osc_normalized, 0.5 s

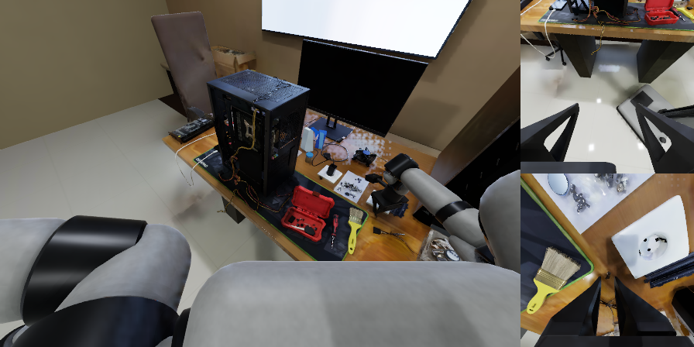R 451 -391 31, 0 0 -100, 25 -97 0, 20. L 200 397 87, 63 -48 -61, -61 -80 0, 89. Base. Camera 62 61 634, 70 0 -72, 0 -100 0

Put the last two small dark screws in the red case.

[-0.004, 0.014, -0.121, -0.001, 0.000, 0.008, 0.53, 0.000, 0.000, 0.000, 0.000, 0.000, 0.000, -1.00, 0.000, 0.000, 0.000]
